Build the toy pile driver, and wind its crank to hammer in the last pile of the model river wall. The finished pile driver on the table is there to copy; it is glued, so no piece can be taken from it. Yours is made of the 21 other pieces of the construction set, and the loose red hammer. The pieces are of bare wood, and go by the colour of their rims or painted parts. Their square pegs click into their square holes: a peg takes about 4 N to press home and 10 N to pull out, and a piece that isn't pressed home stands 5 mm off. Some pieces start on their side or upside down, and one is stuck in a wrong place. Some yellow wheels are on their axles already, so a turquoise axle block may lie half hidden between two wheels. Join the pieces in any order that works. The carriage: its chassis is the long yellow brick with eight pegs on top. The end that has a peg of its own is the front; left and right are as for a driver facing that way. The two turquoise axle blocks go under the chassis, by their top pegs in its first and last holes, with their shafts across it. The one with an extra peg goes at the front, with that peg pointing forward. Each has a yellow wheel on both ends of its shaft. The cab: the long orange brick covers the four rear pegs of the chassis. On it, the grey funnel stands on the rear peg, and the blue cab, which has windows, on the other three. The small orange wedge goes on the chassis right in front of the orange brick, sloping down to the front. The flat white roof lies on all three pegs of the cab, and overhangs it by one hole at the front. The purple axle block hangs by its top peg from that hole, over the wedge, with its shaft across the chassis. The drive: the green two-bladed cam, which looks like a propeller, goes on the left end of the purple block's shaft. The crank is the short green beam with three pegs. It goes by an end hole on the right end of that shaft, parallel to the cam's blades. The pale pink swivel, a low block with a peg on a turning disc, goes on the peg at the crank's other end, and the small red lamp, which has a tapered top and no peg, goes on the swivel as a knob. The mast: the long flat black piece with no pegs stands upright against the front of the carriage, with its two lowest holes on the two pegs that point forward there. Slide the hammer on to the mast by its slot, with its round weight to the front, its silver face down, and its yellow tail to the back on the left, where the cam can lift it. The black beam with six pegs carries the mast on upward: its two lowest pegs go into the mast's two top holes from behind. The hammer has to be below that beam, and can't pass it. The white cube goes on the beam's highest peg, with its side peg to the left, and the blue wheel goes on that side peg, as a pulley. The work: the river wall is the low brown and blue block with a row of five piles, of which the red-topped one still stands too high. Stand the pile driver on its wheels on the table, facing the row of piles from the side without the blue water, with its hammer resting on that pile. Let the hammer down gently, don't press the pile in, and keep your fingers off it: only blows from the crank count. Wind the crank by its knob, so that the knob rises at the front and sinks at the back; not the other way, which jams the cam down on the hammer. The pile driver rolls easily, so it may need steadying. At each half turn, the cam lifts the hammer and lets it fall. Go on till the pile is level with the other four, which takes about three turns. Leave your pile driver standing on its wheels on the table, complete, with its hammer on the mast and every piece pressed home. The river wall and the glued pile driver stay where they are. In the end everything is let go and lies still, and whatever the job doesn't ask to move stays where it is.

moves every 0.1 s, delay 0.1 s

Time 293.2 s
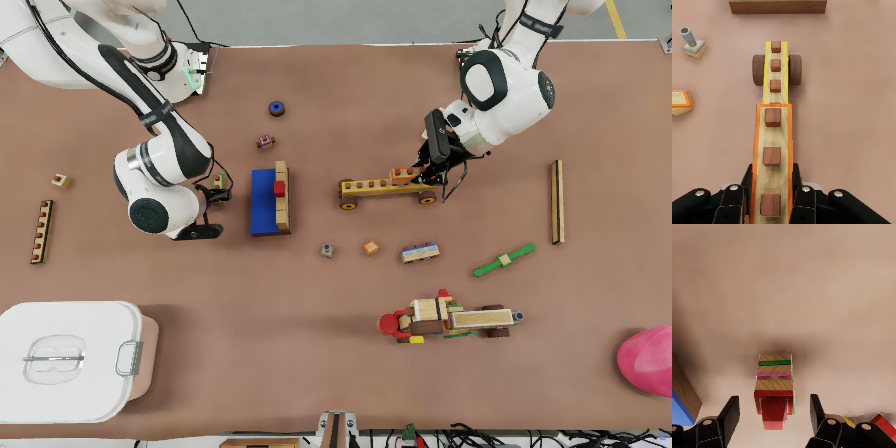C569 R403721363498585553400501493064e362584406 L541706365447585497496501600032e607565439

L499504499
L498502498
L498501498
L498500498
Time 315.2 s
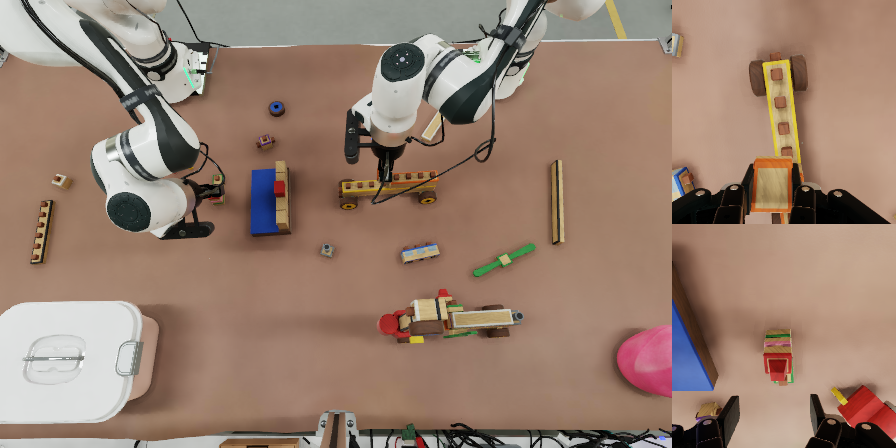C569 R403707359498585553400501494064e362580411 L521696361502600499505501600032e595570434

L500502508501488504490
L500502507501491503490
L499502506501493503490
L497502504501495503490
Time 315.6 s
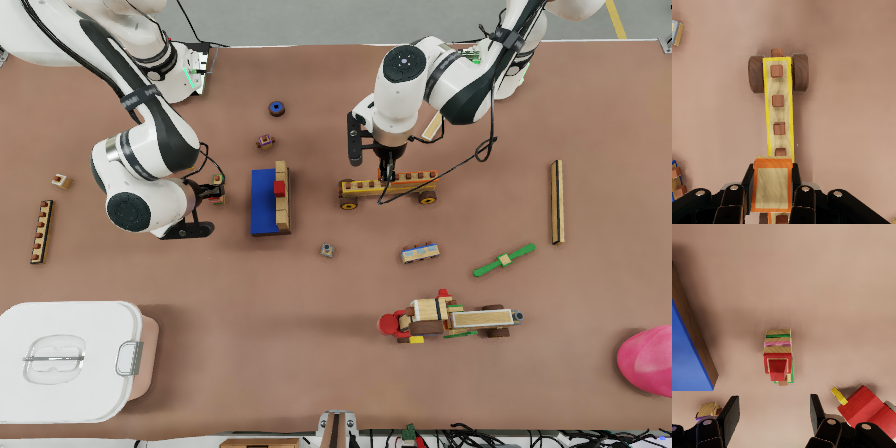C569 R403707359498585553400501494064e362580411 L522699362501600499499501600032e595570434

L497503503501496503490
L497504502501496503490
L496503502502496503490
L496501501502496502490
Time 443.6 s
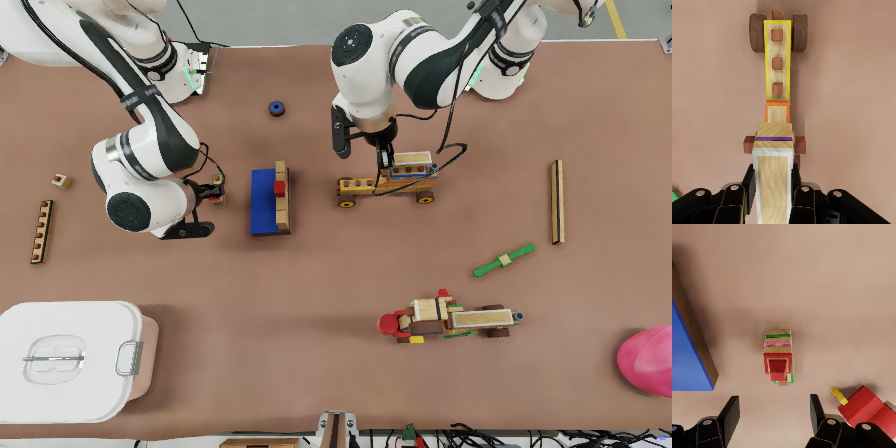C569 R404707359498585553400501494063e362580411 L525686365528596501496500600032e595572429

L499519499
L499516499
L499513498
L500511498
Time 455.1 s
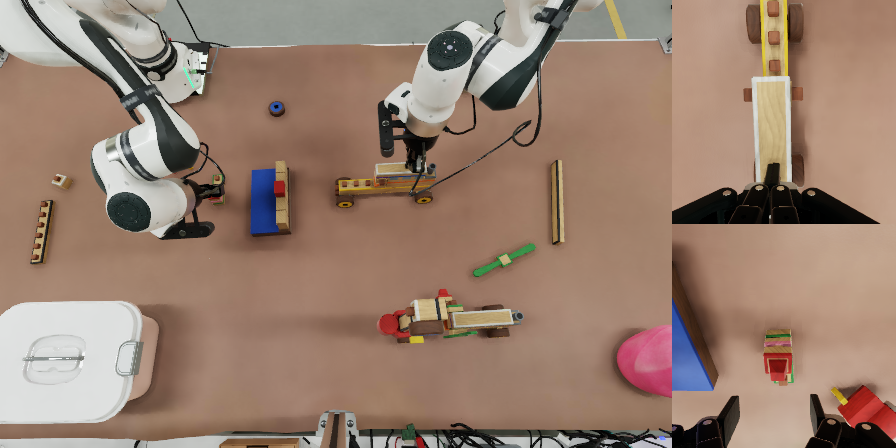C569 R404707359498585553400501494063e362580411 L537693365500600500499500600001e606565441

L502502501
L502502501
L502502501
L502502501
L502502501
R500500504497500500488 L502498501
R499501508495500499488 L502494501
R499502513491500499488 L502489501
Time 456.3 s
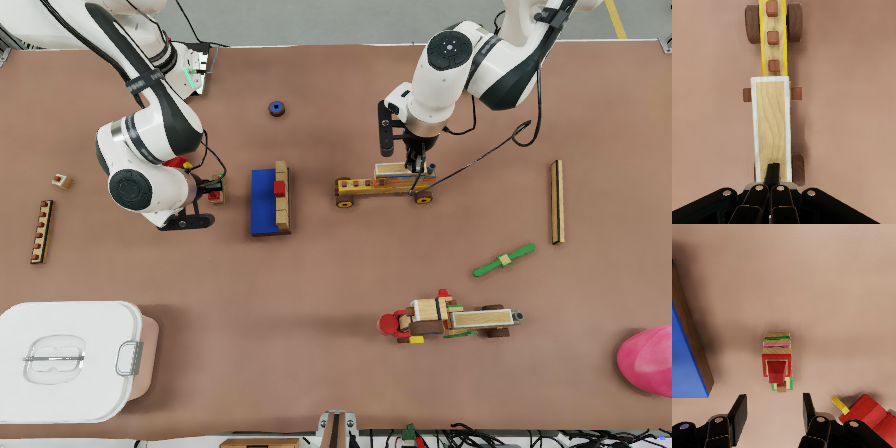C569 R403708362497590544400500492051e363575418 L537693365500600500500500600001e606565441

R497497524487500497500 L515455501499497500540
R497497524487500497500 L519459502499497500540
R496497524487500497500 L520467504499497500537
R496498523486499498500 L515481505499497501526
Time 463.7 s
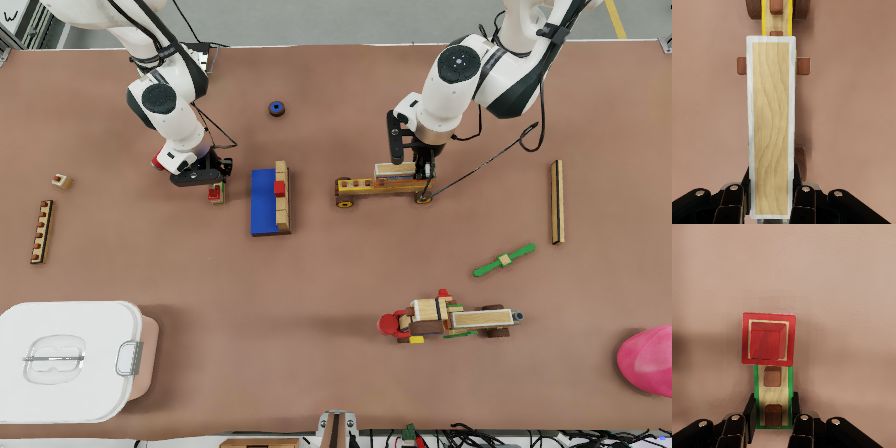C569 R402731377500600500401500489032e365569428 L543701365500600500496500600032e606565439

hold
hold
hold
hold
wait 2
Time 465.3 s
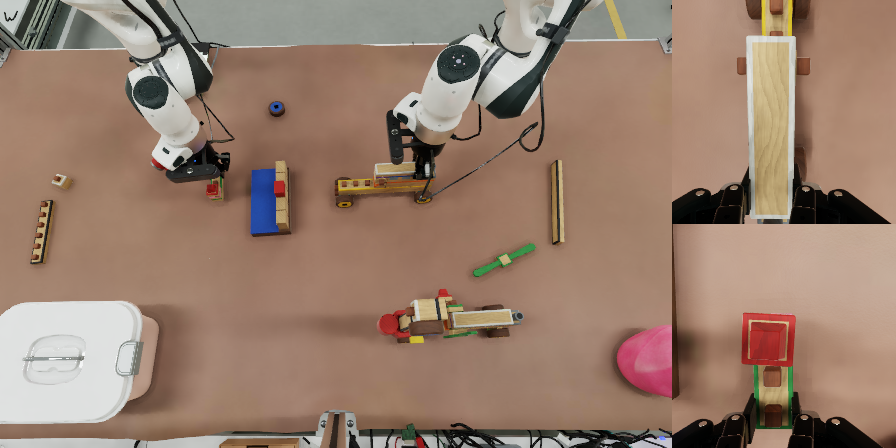C569 R402723378502600501401502484032e366566438 L543701365500600500496500600032e606565439

R508467501501480502490
R514462501501477501490
R521458500501475500490
R529456500500473500490
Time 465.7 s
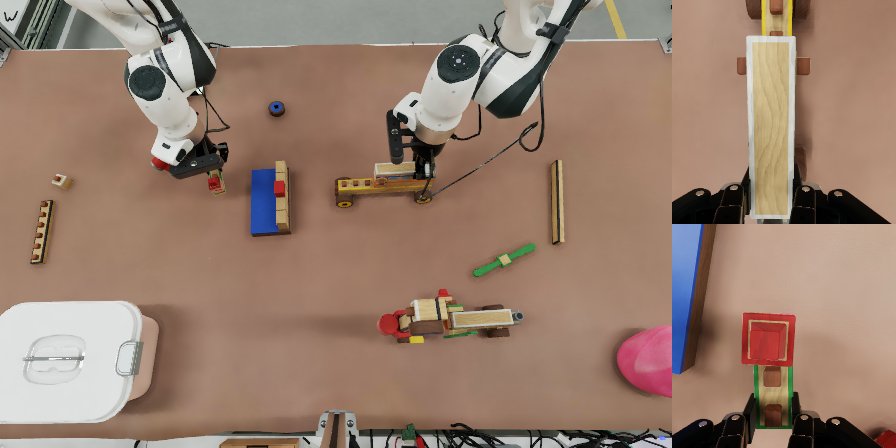C569 R403717379500600503406502466032e368564447 L543701365500600500496500600032e606565439

R534455501500473499490
R538457503499473499490
R540458504499473499490
R541460505499473499490
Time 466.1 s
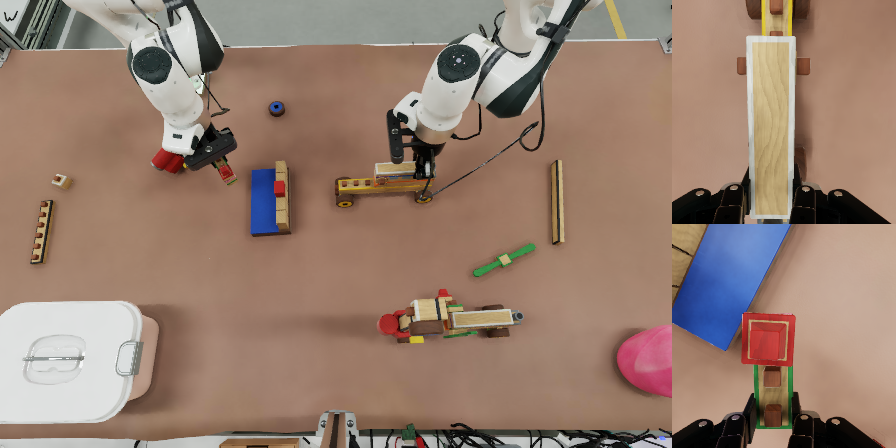C569 R411707380500600503419502442032e370562457 L543701366500600500496500600032e606565439

R543462505499473499490
R545464505499473498490
R546465505498473498490
R547468506498473499490
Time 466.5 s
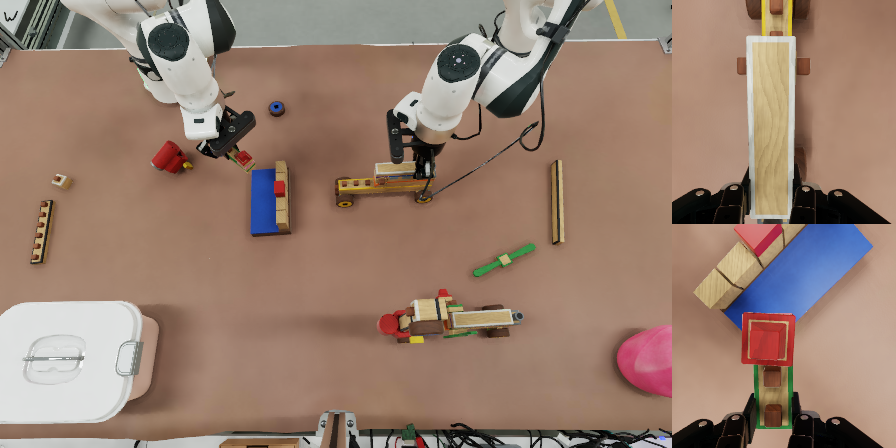C569 R423697382499600501441500419032e370562463 L543701366500600500496500600032e606565439

R547469506497473499490
R547471506496473500490
R546473505495473500490
R544475504493473502490
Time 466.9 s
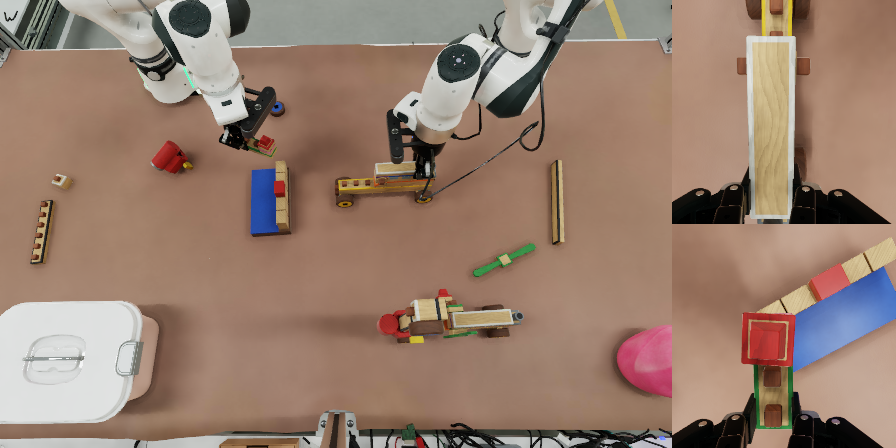C569 R435692385501600498462498407032e370562465 L543701366500600500496500600032e606565439

R543477503492473503490
R544480502491473503490
R545482501491473503490
R547486499490474503490
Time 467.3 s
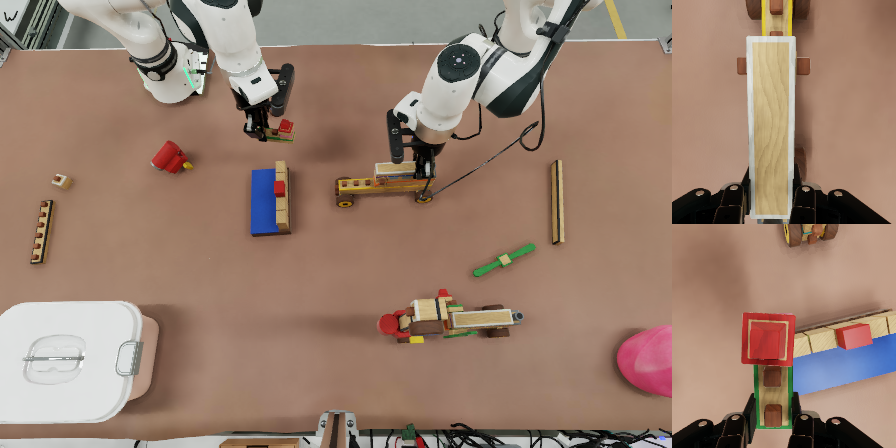C569 R447687388500599489492489401032e371562467 L543701366500600500496500600032e606565439

R548489498489474503490
R539493497493481501490
R538496497494484501490
R535496495494485501490
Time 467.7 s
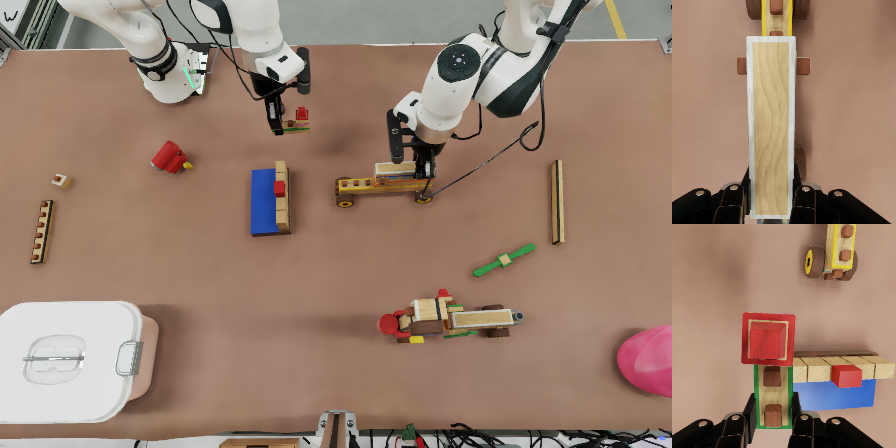C569 R456685389499598480514480403032e372563466 L543701366500600500496500600032e606565439

R536496495493485501490
R531496495495490500490
R529496495495492500490
R527496494495493500490
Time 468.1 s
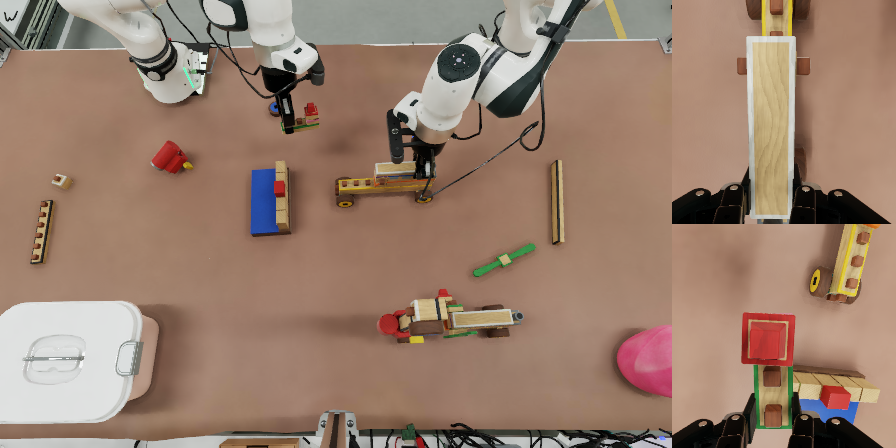C569 R461685390499597474528475407032e373563463 L543701366500600500496500600032e606565439

R526496494495494500490
R526496494496495499490
R525496494496495499490
R525495493496495499490
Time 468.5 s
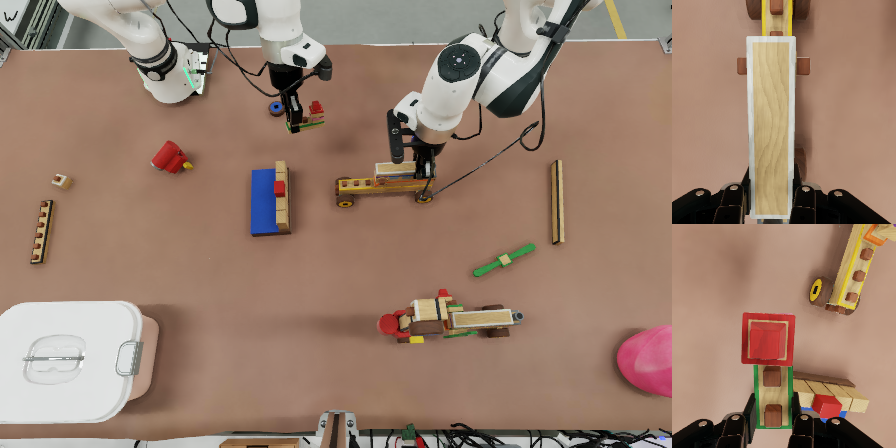C569 R464685390499595470534472410032e374563461 L543701366500600500496500600032e606565439

R524495493496496499490
R521495493497498498490
R518495493498499498490
R516495493
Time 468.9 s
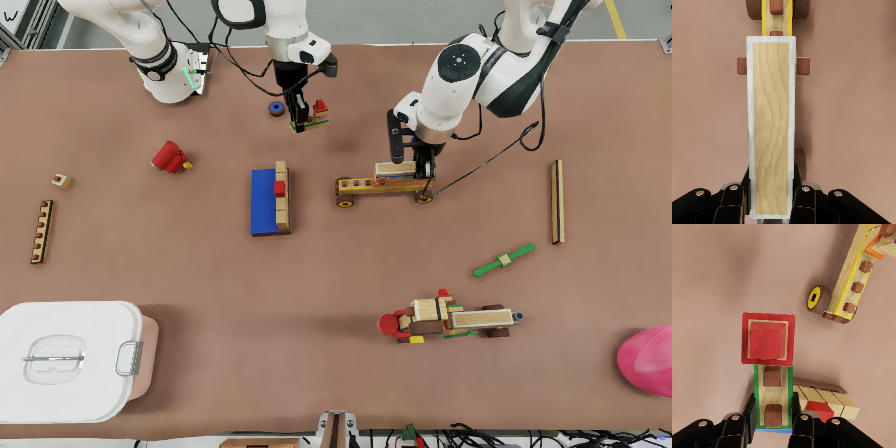C569 R467686391500595467539470413032e375563459 L543701365500600500496500600032e606565439

R515495492
R515495493499501497490
R515495493499501497490
R513496494
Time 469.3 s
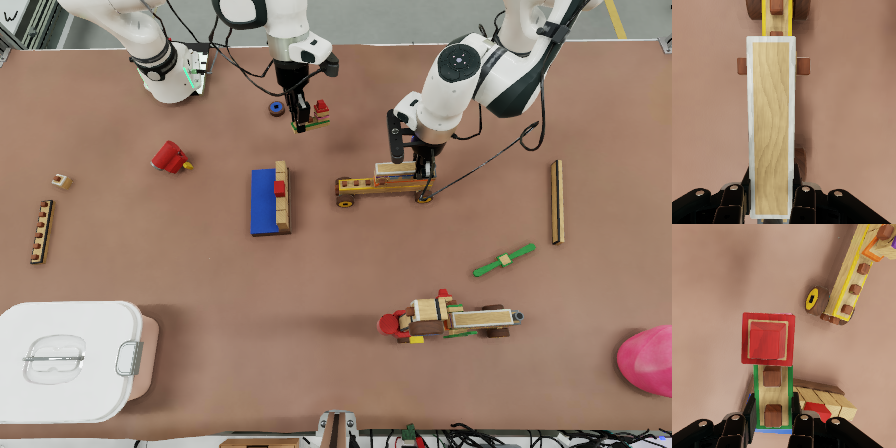C569 R468685390500594466539469413032e375563458 L543701365500600500496500600032e606565439

R509498496
R505500498
hold
hold
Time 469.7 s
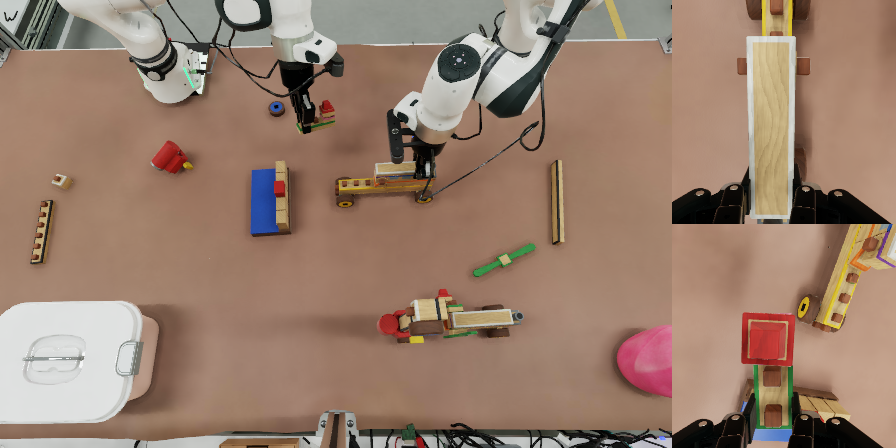C569 R471684389502594467538468413032e375564455 L543701365500600500496500600032e606565439

R497499500
R498498500
R498498501
R498498500
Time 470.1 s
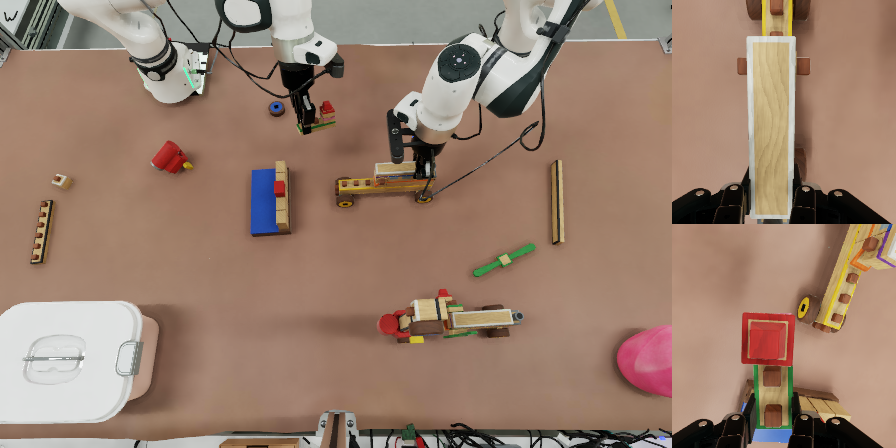C569 R471685389502594467538469413032e375564454 L543701365500600500496500600032e606565439

R497498500
R497498500
R497498500
R497498500
R507500501494494503490
R517501502489488505490
R526504505486485507490
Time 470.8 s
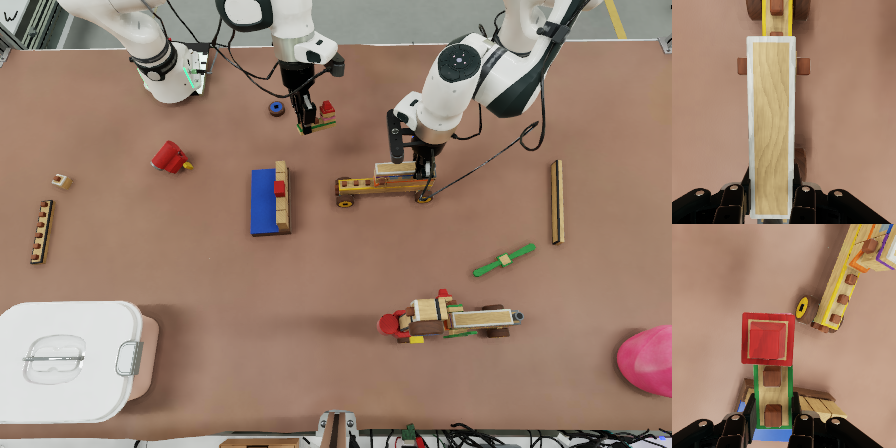C569 R472684388502592461543464417032e376564454 L543701365500600500496500600032e606565439

R532508508486484507490
R535511508488485508490
R536513505489486508490
R534515503489487508490
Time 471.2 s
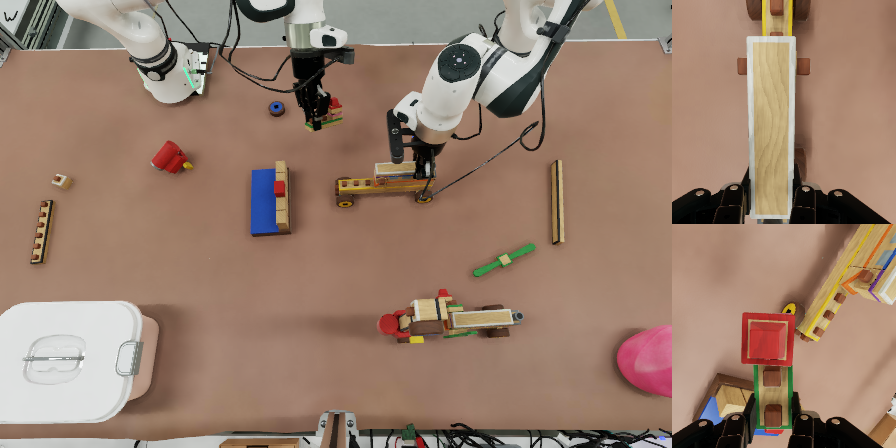C569 R478684389502584446558455432032e378565450 L543701365500600500496500600032e606565439

R533516502489488508490
R531516501489489508490
R529516501488490508490
R528516501488491508490
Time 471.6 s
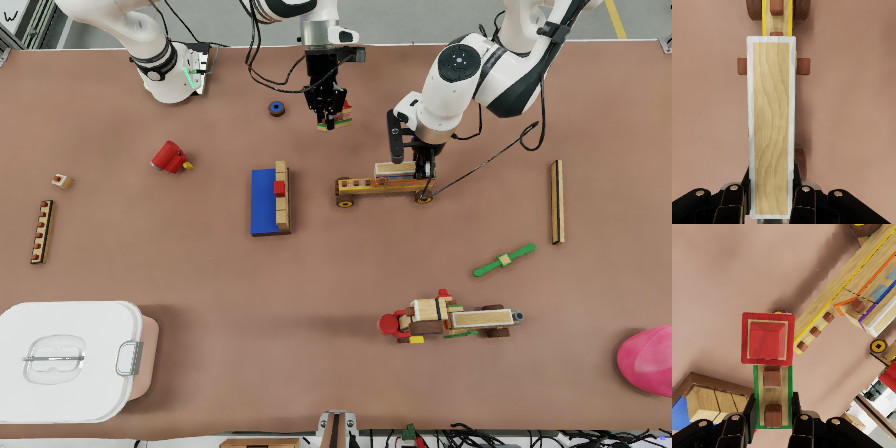C569 R486686390504574433571451450032e385570441 L543701365500600500496500600032e606565439

R526516501488492509490
R525517501488492509490
R525517500487493509490
R524518500487493509490
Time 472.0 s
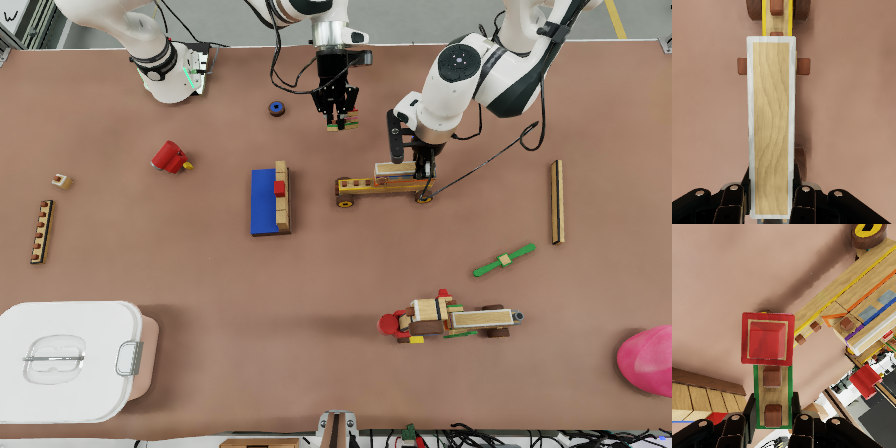C569 R492687390504562422580451465032e393575436 L543701365500600500496500600032e606565439

R523519500487494510490
R522520500488494510490
R521521499488494511490
R520521498487495512490
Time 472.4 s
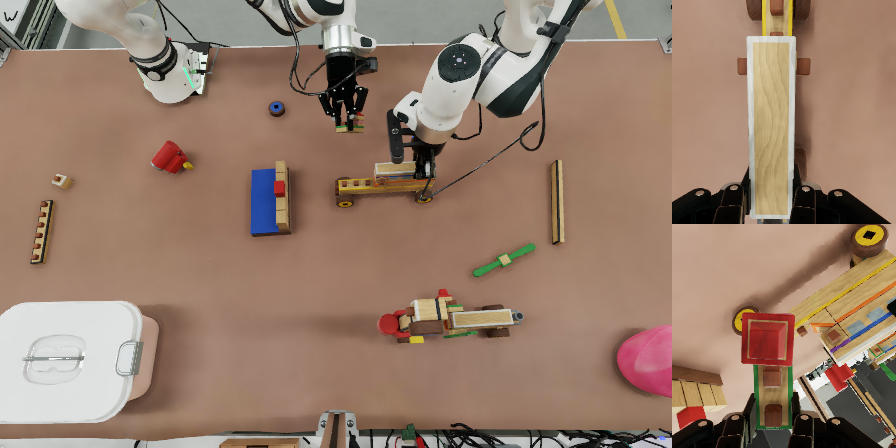C569 R497689390505551414585453477032e400580434 L543701365500600500496500600032e606565439

R519521498487495513490
R519521498487495514490
R519522498487496515490
R517522497487496515490
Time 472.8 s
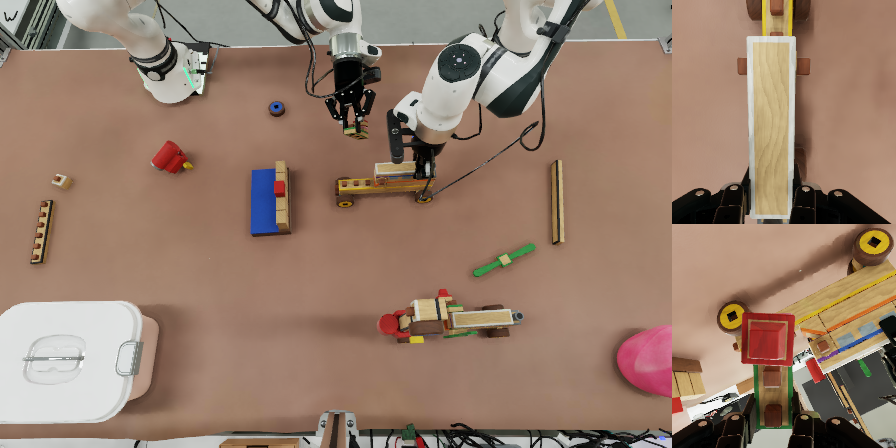C569 R502692390506536407592461491032e410588434 L543701365500600500496500600032e606565439

R517523496487497515490
R516523496487497516490
R515524495486498517490
R514524494486498518490
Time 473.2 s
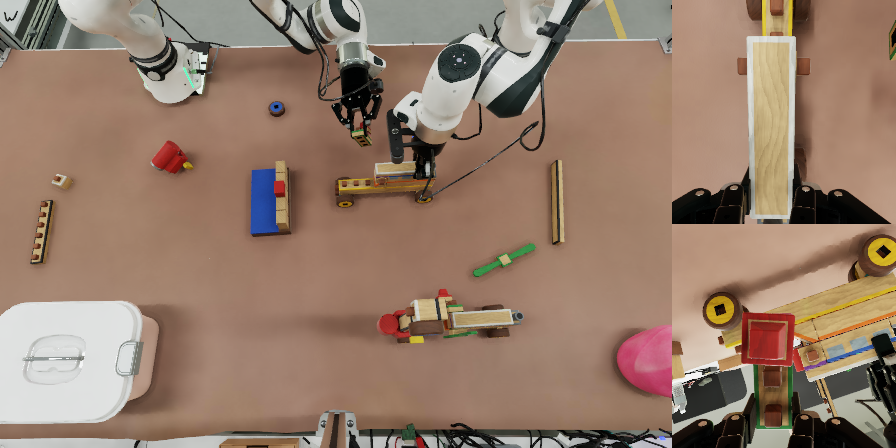C569 R507694389506522403596472500032e418597436 L543701365500600500496500600032e606565439

R513524492485499519490
R510524491486500519490
R508523489486501519490
R505520487489501517490
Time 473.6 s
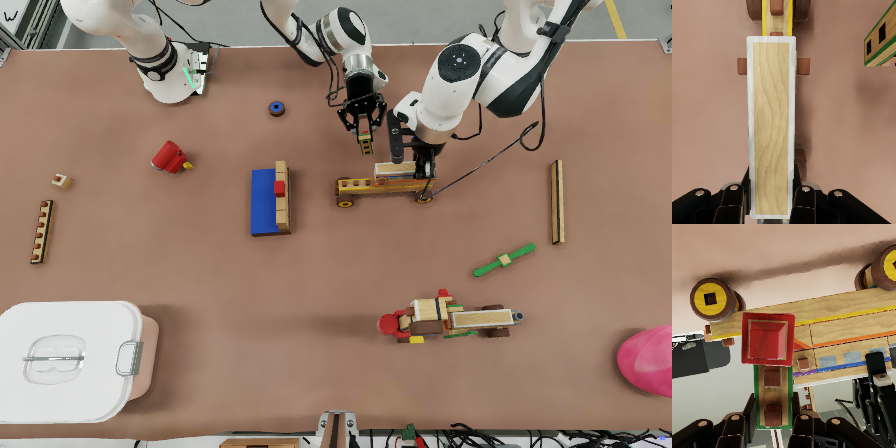C569 R511697387506507400599488505032e425605438 L543701365500600500496500600032e606565439

R503518487491501515490
R501515490495502511490
R499513490497502508490
R499513491499502506490
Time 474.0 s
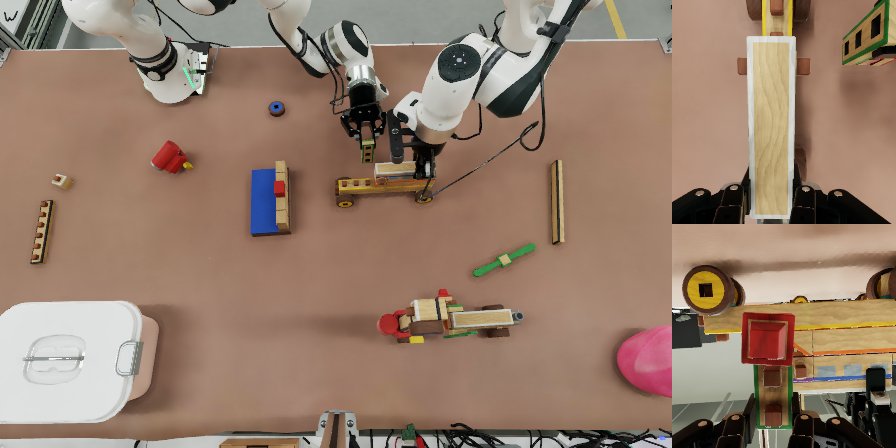C569 R512698384506501400600497506032e428610439 L543701365500600500496500600032e606565439

R498513490500501505490
R497514490500501504490
R497516489501501504490
R497517491501501504490
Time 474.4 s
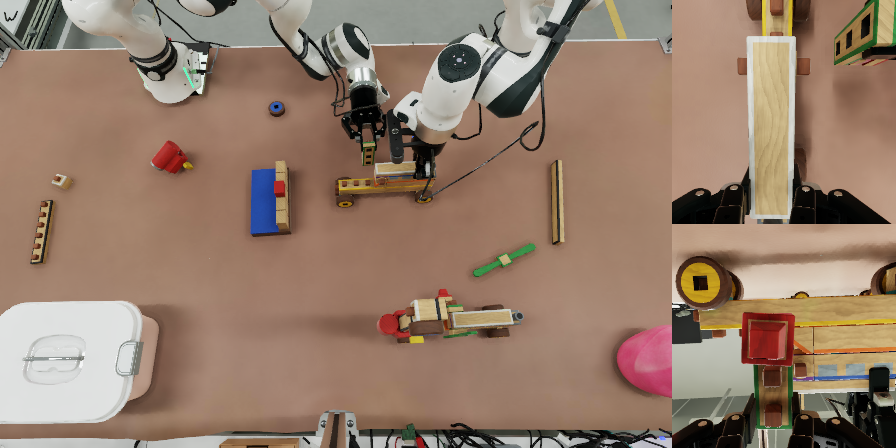C569 R512697381505499400600497505032e428611439 L543701365500600500496500600032e606565439

R497518494502501504490
R498518496502501504490
R498519497502501505490
R498519497502501505490
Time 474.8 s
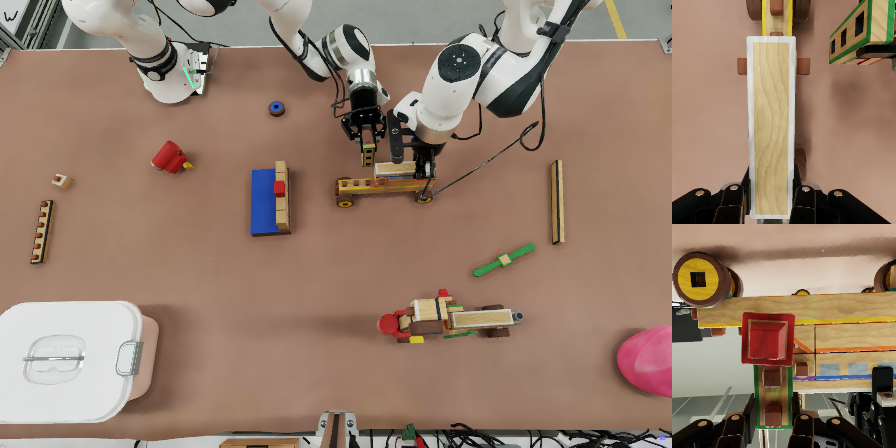C569 R512697380505498400600497505032e428611439 L543701365500600500496500600032e606565439

R498519497502500505490
R498517497502500503490
R498513497502500502490
R499507497
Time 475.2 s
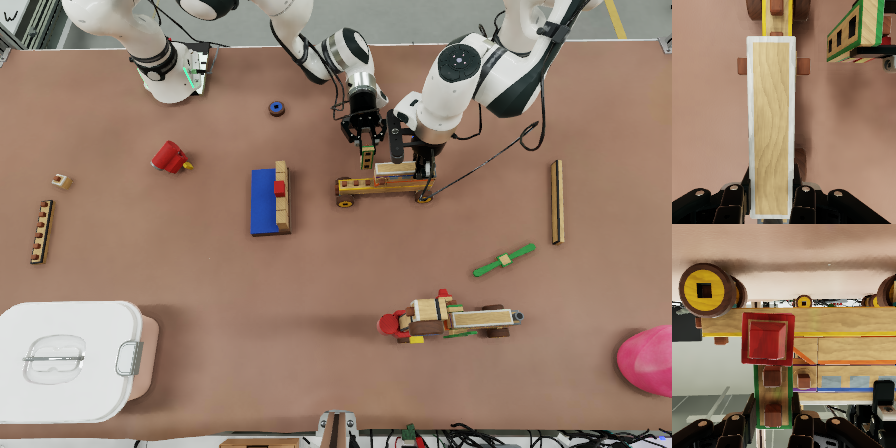C569 R512700380505499400600500505032e428613438 L543701365500600500496500600032e606565439

hold
R501498501
R501497502
R500498502
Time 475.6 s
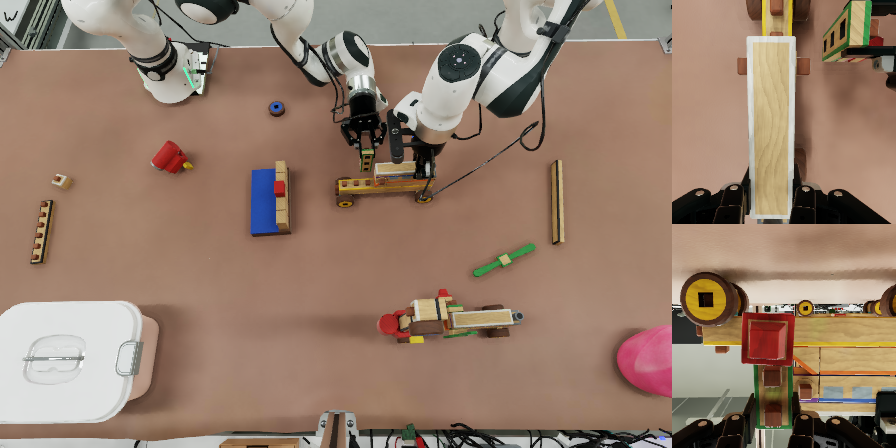C569 R512702379505500400600501505032e428614437 L543701365500600500496500600032e606565439

R499498501
R499498500
R498498500
R498498500
R498498500
R498498500
R501498499
R503498499
R505498498500500501490
R507498498
R509498497
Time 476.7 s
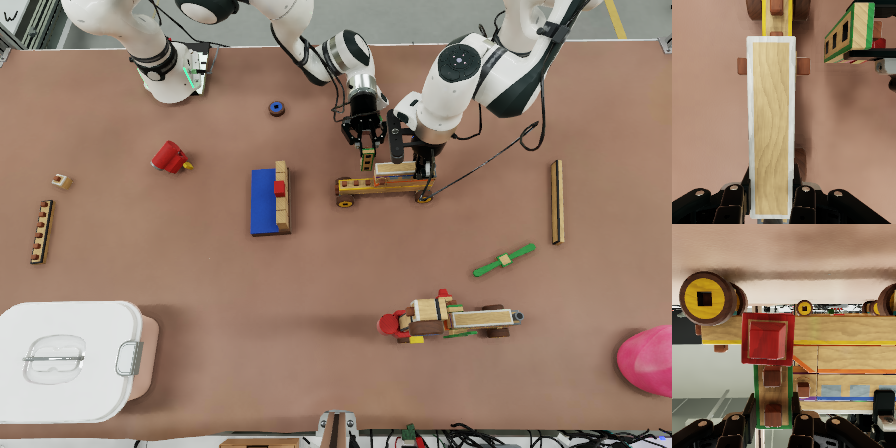C569 R512702379505500400600501505032e428614437 L543701365500600500496500600032e606565439

R510498497500500502490
R511499497
R511500498
R511501498
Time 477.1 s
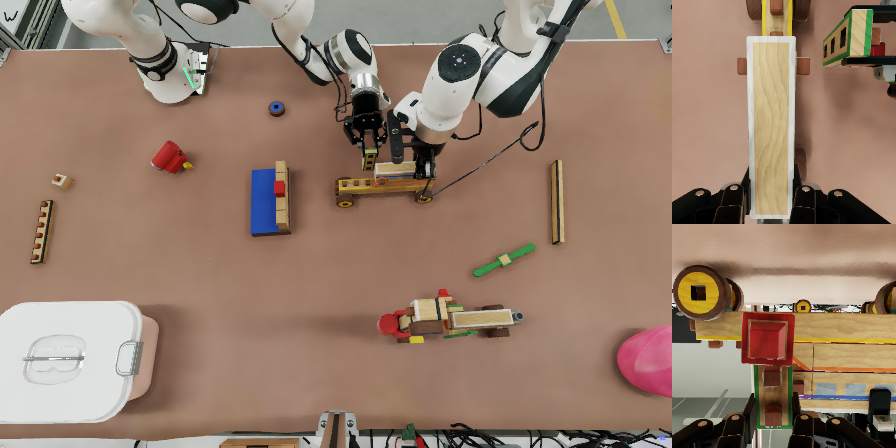C569 R514701379505501400600503505032e428614437 L543701365500600500496500600032e606565439

R512502498499500501490
R512503498
R512504498499500502490
R512505498
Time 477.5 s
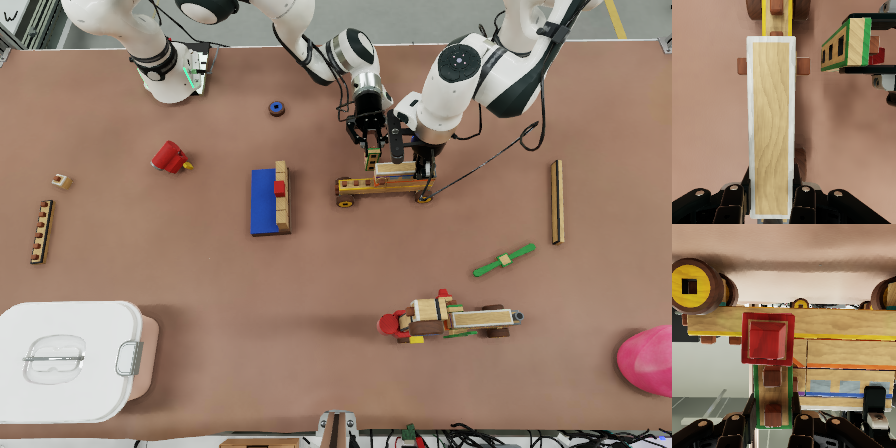C569 R516699378505501400600504505032e428614437 L543701365500600500496500600032e606565439

R512506497
R511506496
R510506495499500501490
R508506494
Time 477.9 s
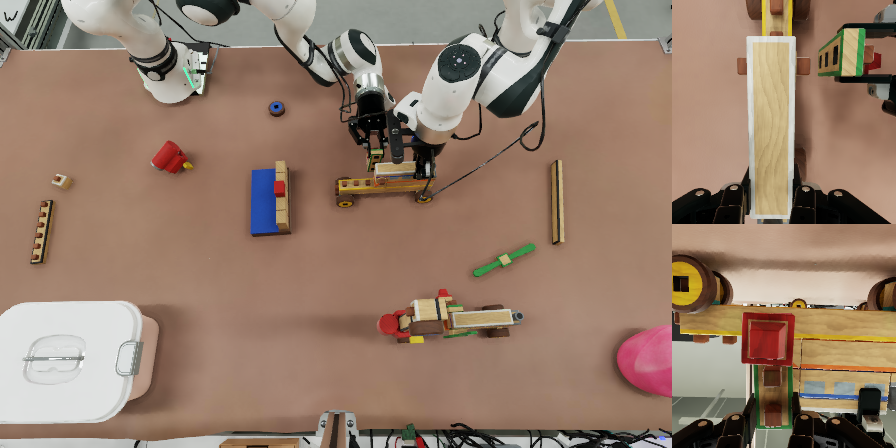C569 R517699377505501400600505505032e429615437 L543701365500600500496500600032e606565439

R507505493
R506505493
R506505493
R506506494
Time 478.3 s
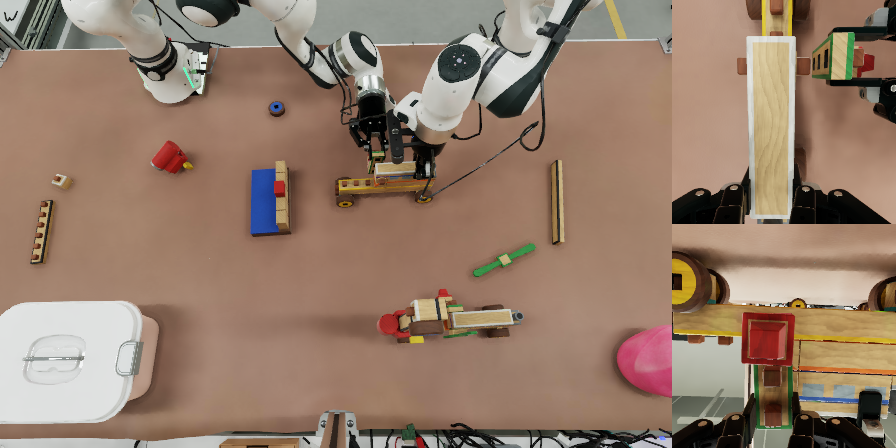C569 R518699375505501400600506505032e429615437 L543701365500600500496500600032e606565439

R506506495
R505506496
R505506496
R505506497
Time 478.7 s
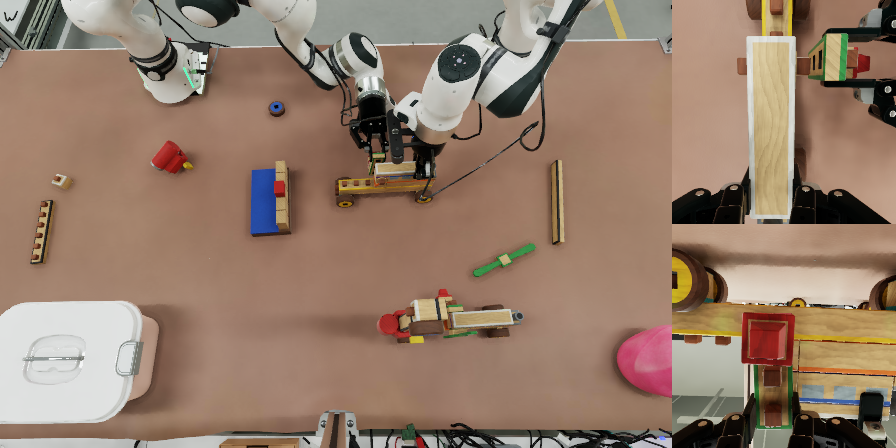C569 R518699374505501400600506505032e429616437 L543701365500600500496500600032e606565439

R505506497
R505506497
R505506497
R504506497
R503505498
R502502500
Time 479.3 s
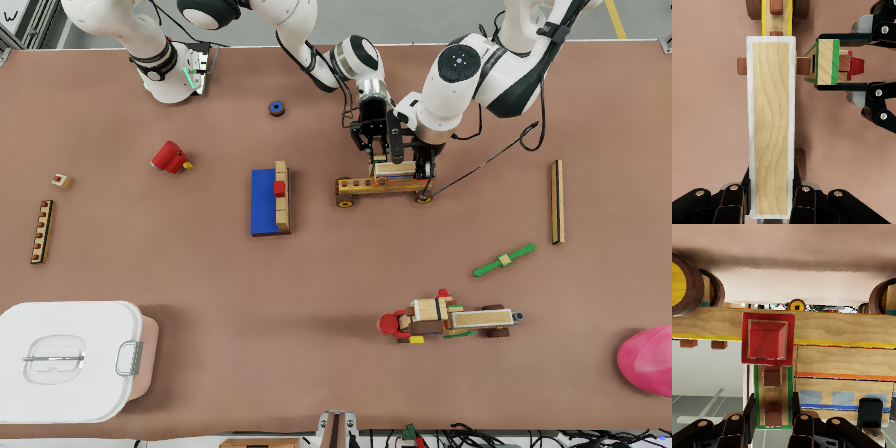C569 R519701373505501400600506505032e429617436 L543701365500600500496500600032e606565439

hold
R501498501
R500497501
R499498500
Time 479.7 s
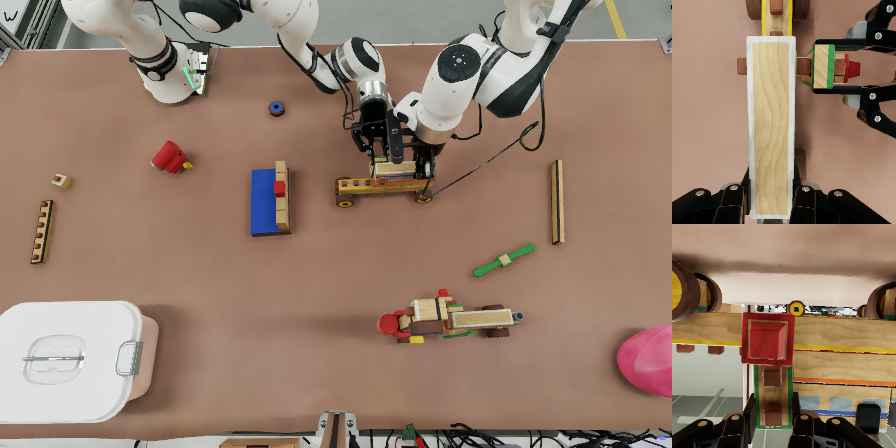C569 R520701373505501400600506505032e430618436 L543701366500600500496500600032e606565439

R499498499
R499498498
R499498498
R499498497
R499499497
R499498496
R499499496
R500499496
R500499496
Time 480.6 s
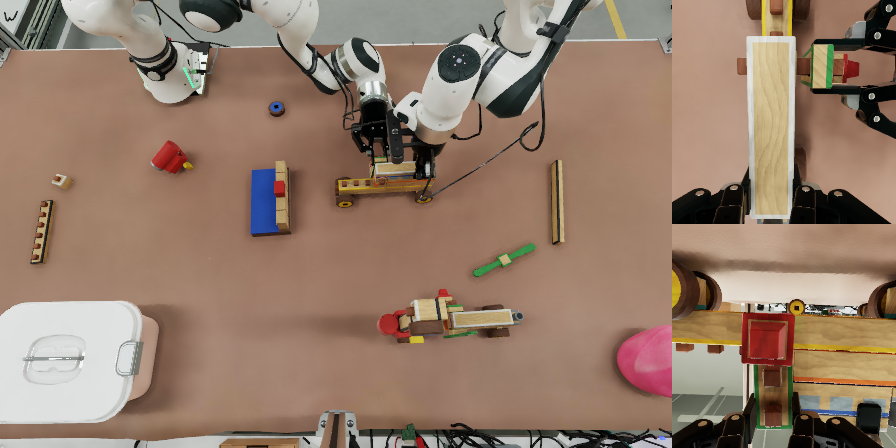C569 R519701372505500400600506505032e430618437 L543701365500600500496500600032e606565439

R500499497
R500499498
hold
hold
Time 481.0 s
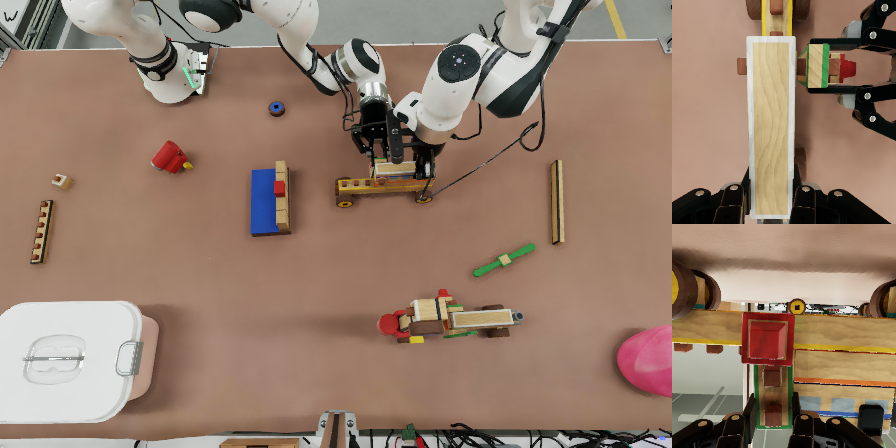C569 R519701372505500400600506505032e430618436 L543701365500600500496500600032e606565439

hold
R500499499
R500499498
R499498494501501500490 L500501502
R498498490 L499501504
R496497486500502500490 L499502506500501499490
R495496483 L499503509
R494496480 L499504511
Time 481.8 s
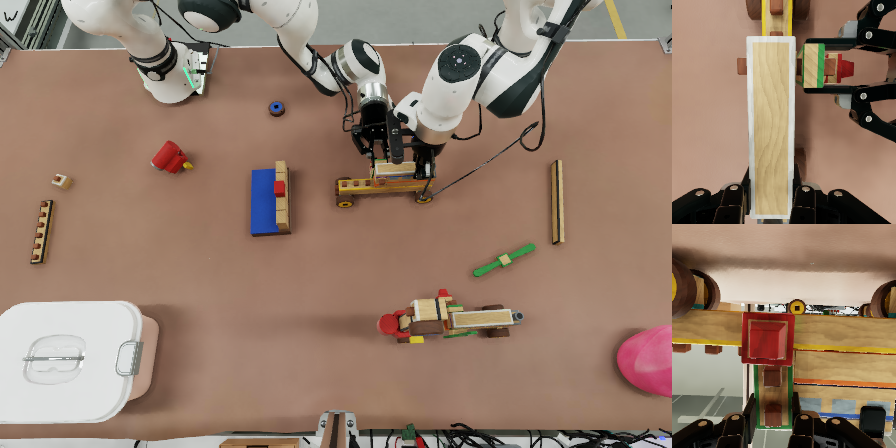C569 R519701370505501400600506505032e429618436 L543701365500600500496500600032e606565439

R493495477499503500490 L499505513501501499490
R494495480 L500505514
R495495482 L500506515502502498490
R496496488 L501505513502502498490
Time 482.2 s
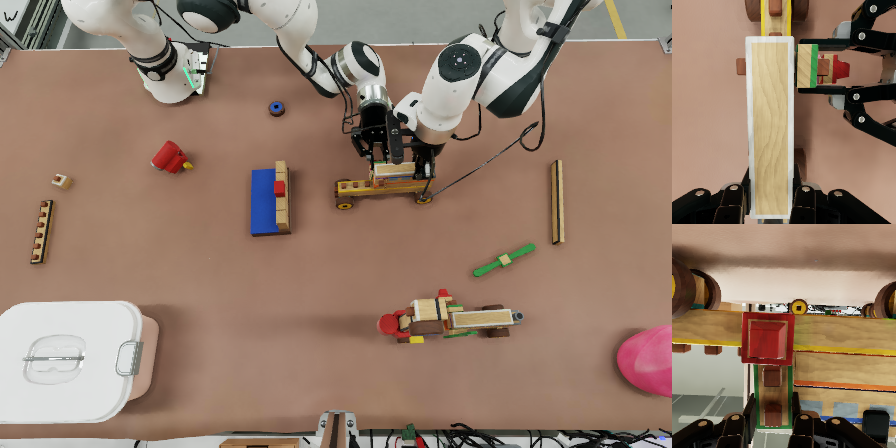C569 R519701369504501400600506504032e429618436 L542700365499600499496501600032e606565439

R497497492499502500490 L501504511
R498498495500501500490 L501503509
R499498497 L501503507501501499490
R500499500 L502502506
R501499503 L502502504
R502500506500500500490 L502501503
R502500506 L502501502
R502500506 L502501502
R502500506 L502501502
R502500506 L502501502
R501500506 L502501502
R501500505
R500499504
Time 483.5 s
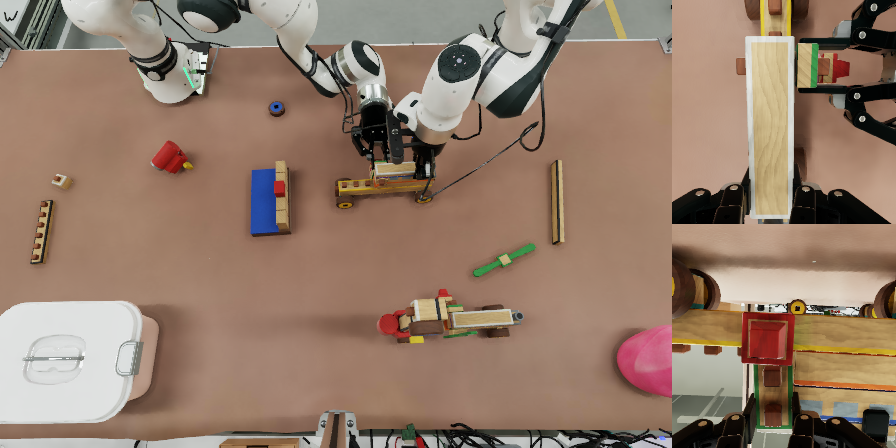C569 R519701370505501400600506505032e429618436 L543701365500600500496500600032e606565439

R499499503
R499499502
R499499502
R499499502
R499499502 L499499498
R499499501 L499499498
L499499498
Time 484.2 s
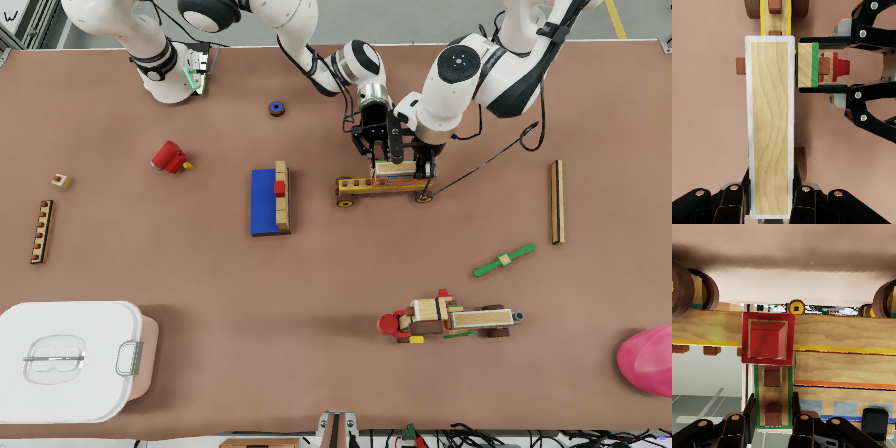C569 R520701370505501400600506505032e429618436 L543701366500600500497500600032e606565439

L499499498
L499499498
L500499498
L500499497
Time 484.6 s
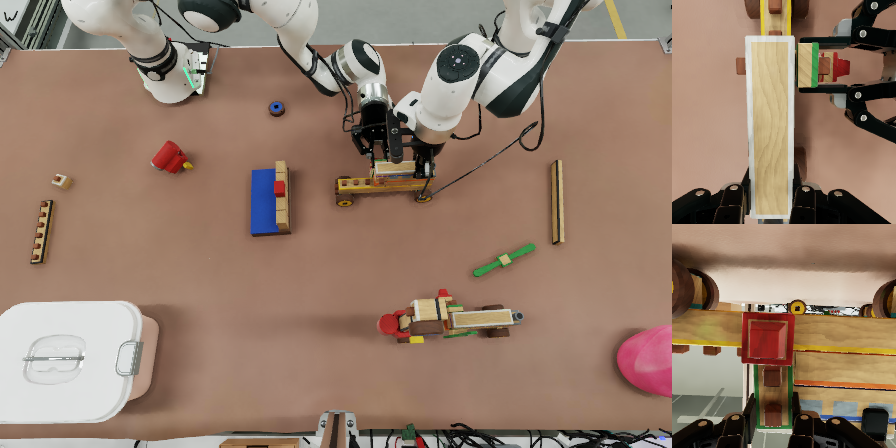C569 R519701370504501400600506504032e430618436 L543701366500600500497500600032e606565439

L500499497
L500500499
L501500501500500500490
L501500501500500500532
L501500501500500500532
L501500501500500500532
L502501503501500499523
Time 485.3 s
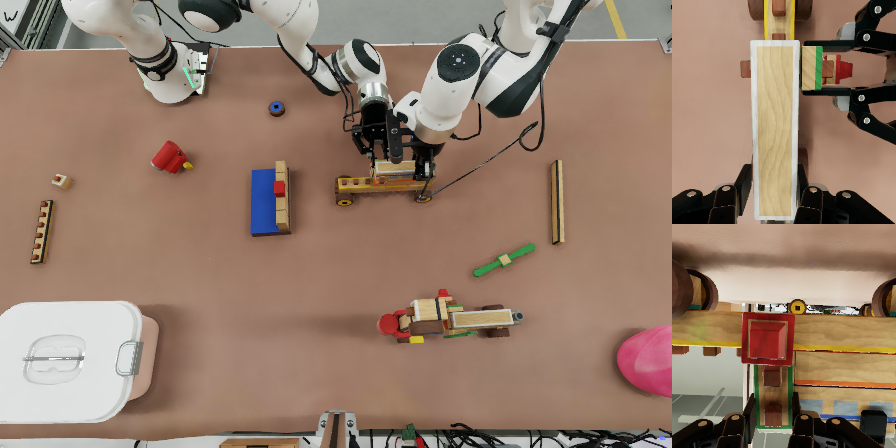C569 R520701371505501400600506505032e430618436 L542700365499600500497500600047e606565439

R497501496 L504503506501500499512
R495502493 L504504508
R495502493 L504504507
R496501494 L504504507
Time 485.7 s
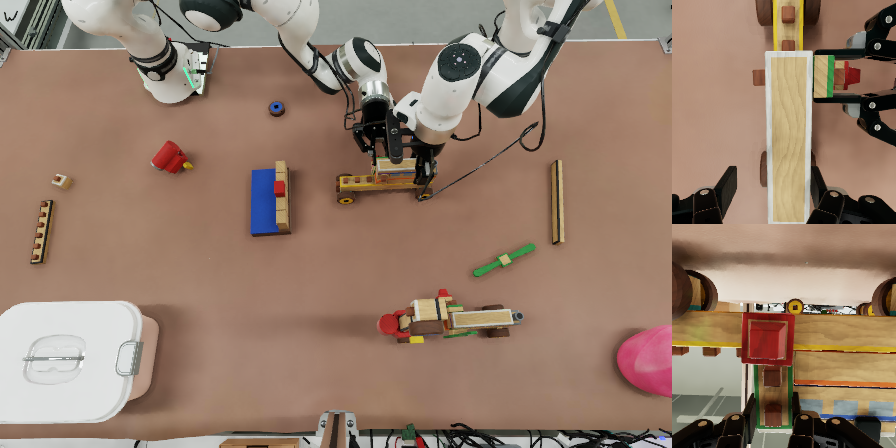C569 R520701372505501400600506505032e430618437 L542700365499600500497500600065e606565439

R496500495 L503502505
R498500497 L502501503
R499500498
hold
